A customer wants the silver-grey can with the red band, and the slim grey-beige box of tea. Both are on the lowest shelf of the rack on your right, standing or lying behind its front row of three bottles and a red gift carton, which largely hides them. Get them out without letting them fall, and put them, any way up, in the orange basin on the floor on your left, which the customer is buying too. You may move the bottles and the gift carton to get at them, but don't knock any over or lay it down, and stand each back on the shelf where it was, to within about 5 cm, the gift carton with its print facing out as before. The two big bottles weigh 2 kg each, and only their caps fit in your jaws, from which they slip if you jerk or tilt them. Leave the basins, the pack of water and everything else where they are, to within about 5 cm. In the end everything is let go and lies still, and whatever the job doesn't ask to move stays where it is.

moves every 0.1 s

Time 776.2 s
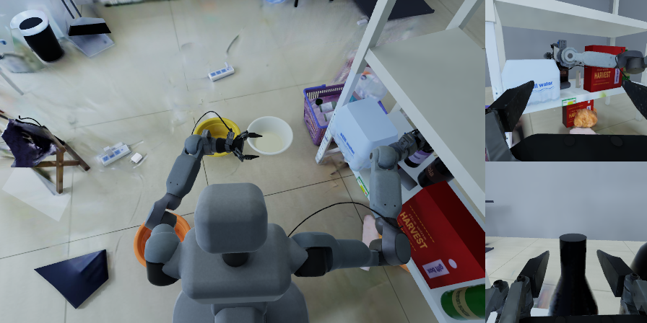C560 R705748427592500540540501408061e622761308 L519758415596479482481499402101e416788346

R500502500
hold
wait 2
R493498497
R487496494
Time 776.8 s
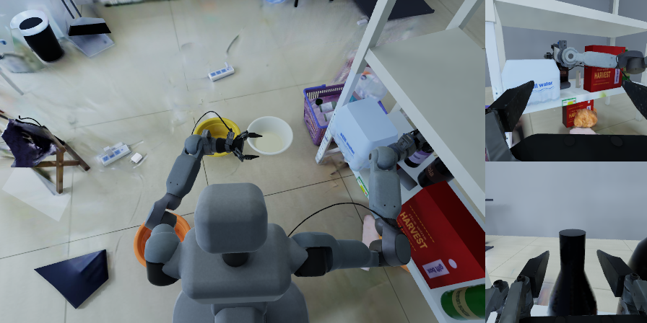C560 R703749426592501540540501408061e622761306 L519758415596479482481499402101e416788346

R477490488500501500500
R472487483500502500500
R477486473500508500500
R486487463500515501500
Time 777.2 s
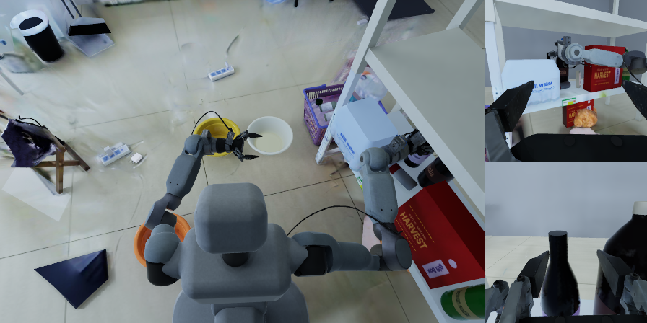C560 R695745416595502530530500405061e621763304 L519758415596479482481499402101e416788346

R490490460501519503500e485523517
R492491459501520503500e479528523
R496498463501518504500
R500499467502517504500
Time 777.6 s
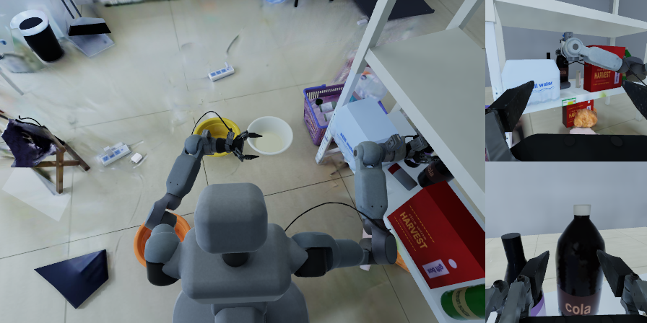C560 R693743399600506503503500400061e613772313 L519758415596479482481499402101e416788346

R501501467501517504500e450544541
R501509467502517507500
R501511466503518508500
R501511466503519508500e450513551
